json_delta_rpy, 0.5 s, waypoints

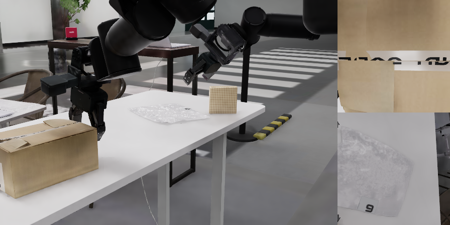R 468 -154 135, 64 0 -77, -1 -100 -1, 106. L 468 332 73, 23 -2 -97, 97 -6 23, 75. Camera -291 961 373, 59 -77 -25, -79 -61 0

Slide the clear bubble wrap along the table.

{"right": {"position": {"x": 27.5, "y": 2.3, "z": -42.5}, "rotation": {"roll": -0.1, "pitch": 0.0, "yaw": 0.0}}, "left": {"position": {"x": -16.8, "y": -18.6, "z": 46.1}, "rotation": {"roll": -0.3, "pitch": -5.8, "yaw": -0.2}, "grip": 0.71}}
